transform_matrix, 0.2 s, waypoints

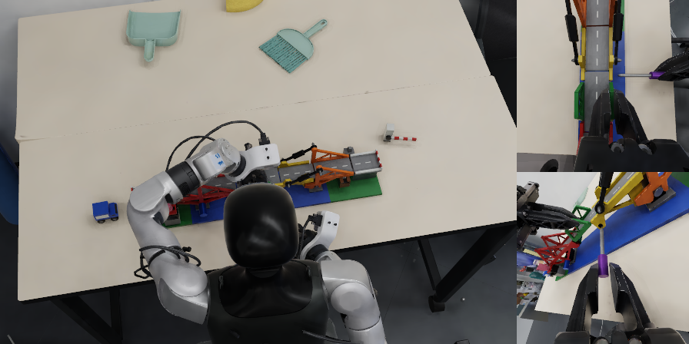R 218 -74 49, 84 41 -36, 5 -70 -71, 13. L 308 -34 87, 5 -56 -83, -100 -5 -3, 5. Camera -355 48 1332, 48 -5 -87, -10 -100 0
right matrix: 0.543 0.046 0.838 0.218 -0.579 -0.703 0.414 -0.074 0.608 -0.710 -0.355 0.049; gripper: 0.013
left matrix: 0.024 -0.999 0.049 0.308 -0.828 -0.047 -0.559 -0.034 0.560 -0.027 -0.828 0.087; gripper: 0.005

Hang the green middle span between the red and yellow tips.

right matrix: 0.544 0.046 0.838 0.218 -0.579 -0.703 0.414 -0.074 0.608 -0.710 -0.355 0.049; gripper: 0.000
left matrix: 0.024 -0.999 0.048 0.309 -0.849 -0.046 -0.527 -0.037 0.528 -0.028 -0.849 0.085; gripper: 0.000
